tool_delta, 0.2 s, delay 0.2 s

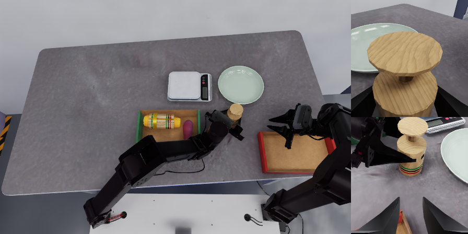R 316 767 305, -74 58 35, 42 0 91, 26. L 191 815 364, 61 31 73, 76 0 -65, 57. Camera 878, -5 91 41, 100 5 0

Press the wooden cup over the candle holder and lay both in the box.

R471507465491478524498 L497499497500496501489
